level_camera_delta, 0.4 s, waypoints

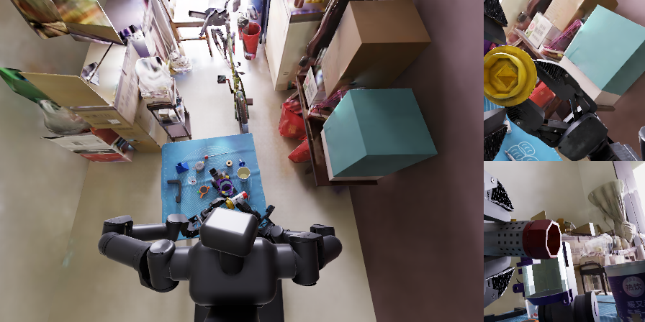R -40 1168 197, -72 -19 67, -26 97 0, 40. L -82 1155 170, 81 21 54, 19 78 -59, 75. Camera 1341, -1 94 35, 100 1 0

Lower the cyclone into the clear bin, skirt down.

R500500500500500500460 L500501502500499500460
